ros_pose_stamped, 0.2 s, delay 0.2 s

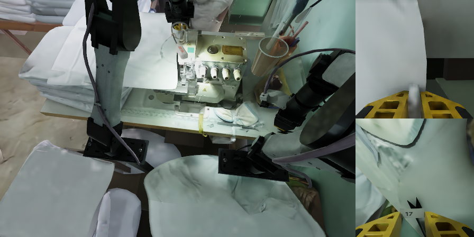R 149 -318 59, -4 -2 -100, 86 -50 -2, 21. L 482 51 136, 25 -9 -97, 2 -100 10, 8. Camera -110 -21 581, 40 9 -91, 12 -99 -4
right_pose: {position: {x: 0.1487, y: -0.3183, z: 0.0591}, orientation: {x: -0.867, y: -0.498, z: 0.024, w: 0.000}}
right_gripper: {position: 0.0211}
left_pose: {position: {x: 0.4816, y: 0.0513, z: 0.1361}, orientation: {x: 0.991, y: 0.014, z: 0.123, w: 0.046}}
left_gripper: {position: 0.0085}

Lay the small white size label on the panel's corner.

right_pose: {position: {x: 0.1455, y: -0.3018, z: 0.1177}, orientation: {x: -0.814, y: -0.581, z: 0.005, w: -0.001}}
right_gripper: {position: 0.0202}
left_pose: {position: {x: 0.4794, y: 0.0463, z: 0.1303}, orientation: {x: 0.993, y: 0.017, z: 0.109, w: 0.040}}
left_gripper: {position: 0.0000}
